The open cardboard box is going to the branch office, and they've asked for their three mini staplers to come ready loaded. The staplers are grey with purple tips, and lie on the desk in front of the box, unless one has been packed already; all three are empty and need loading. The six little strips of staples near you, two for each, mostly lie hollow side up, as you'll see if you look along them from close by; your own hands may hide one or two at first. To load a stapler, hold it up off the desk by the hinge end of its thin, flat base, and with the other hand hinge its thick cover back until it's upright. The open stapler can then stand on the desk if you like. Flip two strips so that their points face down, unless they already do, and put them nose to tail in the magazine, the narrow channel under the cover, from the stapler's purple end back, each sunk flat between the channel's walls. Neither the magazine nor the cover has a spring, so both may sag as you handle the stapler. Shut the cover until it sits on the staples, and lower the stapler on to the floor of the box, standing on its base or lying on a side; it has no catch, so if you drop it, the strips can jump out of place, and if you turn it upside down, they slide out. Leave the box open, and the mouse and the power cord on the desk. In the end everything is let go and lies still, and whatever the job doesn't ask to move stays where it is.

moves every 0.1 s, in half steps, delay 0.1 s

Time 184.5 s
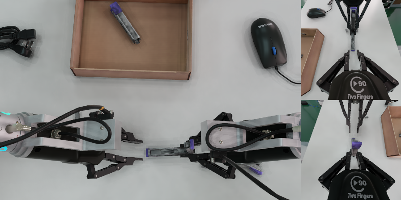C576 R516704279433574501501500600016e602608232 L495704278570572499499500400029e405608234

hold
hold
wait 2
L480500513487476513496
L461500522472452525500
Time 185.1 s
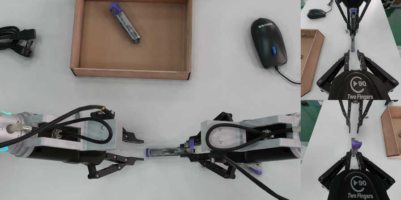C576 R516704279433574501501500600016e602608232 L495703278569573500504496400029e405606235

L448496535476446530500
L447496540477446531500
L450494536480444527500
L454492537484444528500
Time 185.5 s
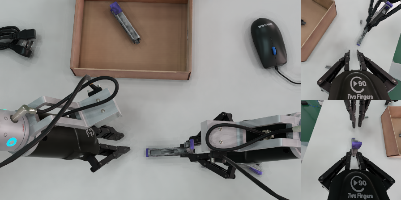C576 R516704279433574501501500600016e602608232 L486704282551586507547479414026e403594237

L454494534487442527500
L457492536489440524500
L455492535492438523500
L456494533495438523500
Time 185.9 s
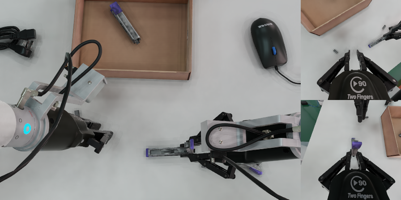C576 R516704279433574501501500600016e602608232 L477703288530594515584481449026e409581242

L459494530497440522500e559472530
L457496529500440522500e563484527
L458498527503440521500
L458498527506440520500
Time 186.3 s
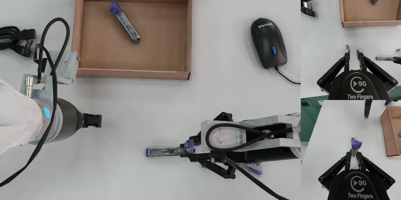C576 R516704279433574501501500600016e602608232 L468703294507597521600494498026e420575248

L479498517506468513500
L497498505503498507500e509508504
Le493510500
L493504496
